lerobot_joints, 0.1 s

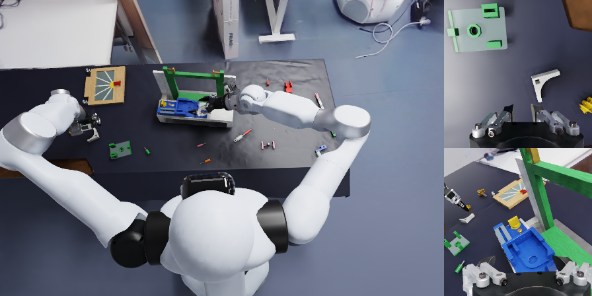R joints 22 49 -74 92 98 -20 -14, 545 60 143, 28 79 -55, 78 -52 -34, 89. L joints 115 51 -25 -76 36 -31 -8, 531 519 70, 21 6 -97, -15 99 3, 28. Camera -28 -21 1167, 34 -2 -94, -9 -100 -1
{"right_j1.pos": 22.1, "right_j2.pos": 49.0, "right_j3.pos": -73.9, "right_j4.pos": 92.5, "right_j5.pos": 98.5, "right_j6.pos": -19.6, "right_j7.pos": -13.7, "right_grip.pos": 99, "left_j1.pos": 114.8, "left_j2.pos": 50.7, "left_j3.pos": -25.0, "left_j4.pos": -75.5, "left_j5.pos": 36.2, "left_j6.pos": -30.9, "left_j7.pos": -7.7, "left_grip.pos": 31}

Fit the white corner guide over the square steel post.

{"right_j1.pos": 22.1, "right_j2.pos": 49.0, "right_j3.pos": -73.9, "right_j4.pos": 92.5, "right_j5.pos": 98.5, "right_j6.pos": -19.6, "right_j7.pos": -13.7, "right_grip.pos": 100, "left_j1.pos": 114.6, "left_j2.pos": 50.0, "left_j3.pos": -23.4, "left_j4.pos": -75.9, "left_j5.pos": 30.6, "left_j6.pos": -29.0, "left_j7.pos": -5.3, "left_grip.pos": 30}
